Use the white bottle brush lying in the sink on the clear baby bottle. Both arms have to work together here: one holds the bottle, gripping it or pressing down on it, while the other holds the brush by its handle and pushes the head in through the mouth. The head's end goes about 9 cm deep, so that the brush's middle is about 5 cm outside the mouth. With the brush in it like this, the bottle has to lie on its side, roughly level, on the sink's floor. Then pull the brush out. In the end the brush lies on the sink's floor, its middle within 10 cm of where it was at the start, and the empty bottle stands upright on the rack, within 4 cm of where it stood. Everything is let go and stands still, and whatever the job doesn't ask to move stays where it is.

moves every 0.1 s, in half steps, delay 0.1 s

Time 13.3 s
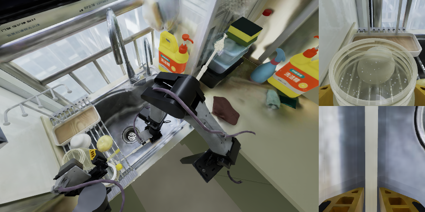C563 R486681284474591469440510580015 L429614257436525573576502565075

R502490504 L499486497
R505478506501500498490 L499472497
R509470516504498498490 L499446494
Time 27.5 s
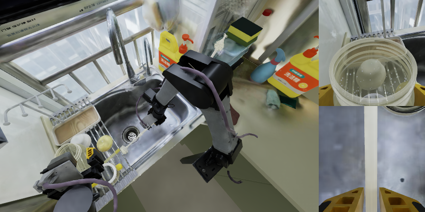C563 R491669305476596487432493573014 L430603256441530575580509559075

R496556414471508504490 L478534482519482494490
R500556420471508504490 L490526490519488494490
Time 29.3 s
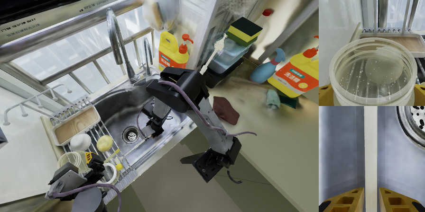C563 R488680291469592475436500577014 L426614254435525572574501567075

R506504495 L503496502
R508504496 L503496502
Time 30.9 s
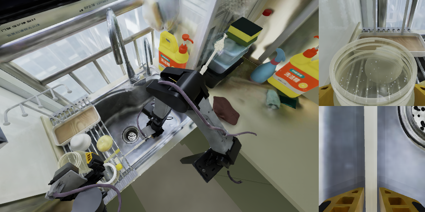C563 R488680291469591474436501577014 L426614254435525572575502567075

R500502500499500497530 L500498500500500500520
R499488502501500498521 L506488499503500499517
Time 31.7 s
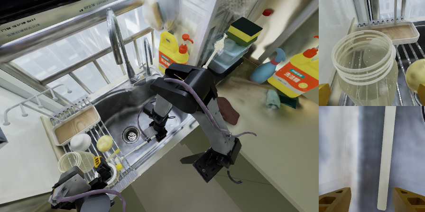C563 R494670286480592465437515576043 L434609248440533573579513560094

R449370538508500513500 L518392481530484492500
R449394538509500516500 L509414487527484492500
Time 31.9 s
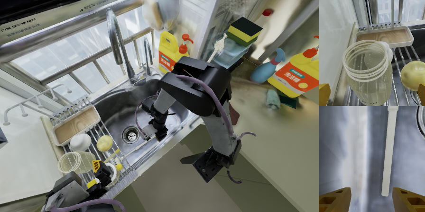C563 R494662286482591464437518576043 L436603245440532573579512560094

R449412538510500517500 L503426492527484492500
R454434534510500517500 L496444499526484494500
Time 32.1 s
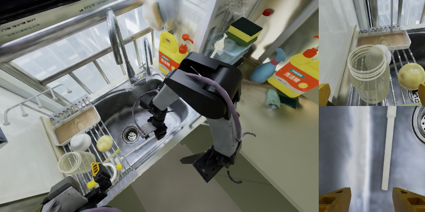C563 R493657286483591463437519576043 L437600244439531573579510561094

R456448532512500518500 L493452503523486494500
R456454532511500520500 L492458504519488496500
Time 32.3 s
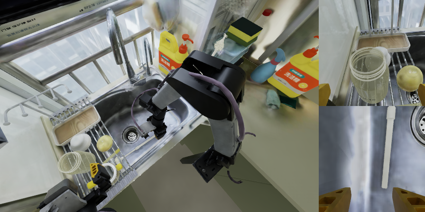C563 R493657286483591463437519576043 L438599244439530573578507562094

R457454534511500520500 L492460504518490498500
R457454531512500518500 L492460504518490498500
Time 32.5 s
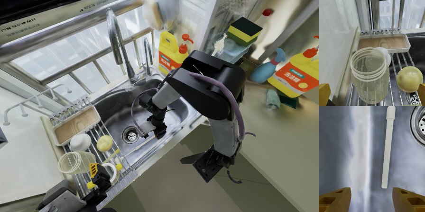C563 R493657286483591463437519576043 L438599244439530573578507562094

R457454531512500518500 L492462504517490500500
R463460525510500517500 L494468505514492497500
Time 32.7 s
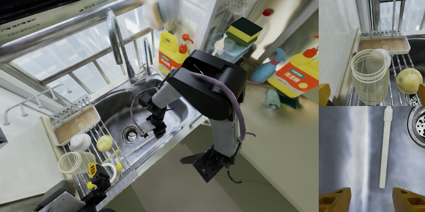C563 R491654288480592465437515576043 L437597244438528573577505564094

R477474516505500511500 L495480504508494498500
R491490506 L497490501506496499500
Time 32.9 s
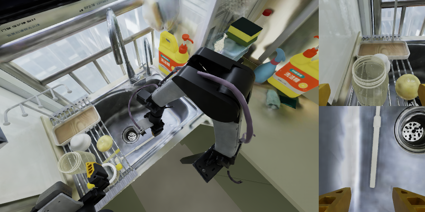C563 R488651290476591467436511576043 L437595245437526573576502565094

R497498501 L497496501
hold
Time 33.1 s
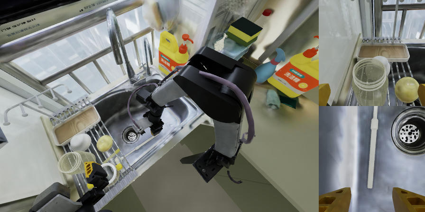C563 R488651290476591467436510576043 L437594244436525572575502566094

hold
hold
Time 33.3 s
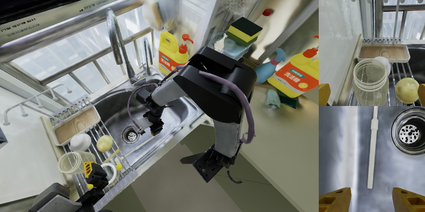C563 R488651290476591467436510576043 L437594244436525572575502566094

hold
hold
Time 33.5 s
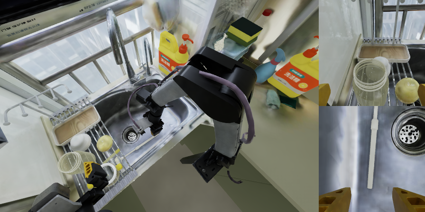C563 R488651290476591467436510576043 L437594244436525572575502566094

hold
hold
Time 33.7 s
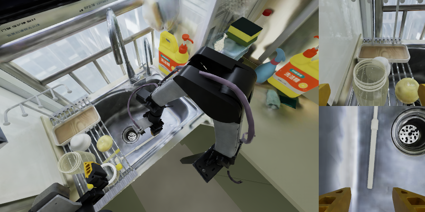C563 R488651290476591467436510576043 L437594244436525572575502566094

hold
hold
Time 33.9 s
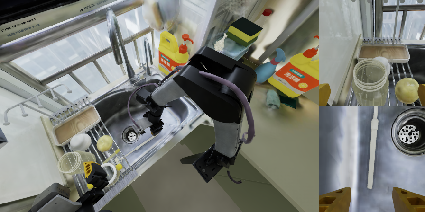C563 R488651290476591467436510576043 L437594244436525572575501566094

hold
hold
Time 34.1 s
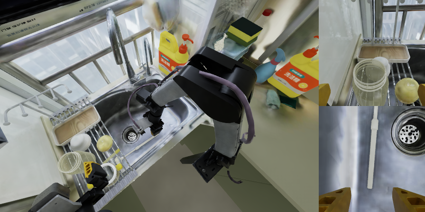C563 R488651290476591467436510576043 L437594245436525572575501566094

hold
hold
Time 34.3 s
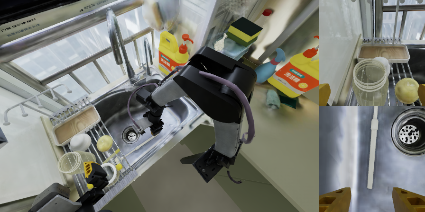C563 R488651290476591467436510576043 L437594245436525572575501566094

done
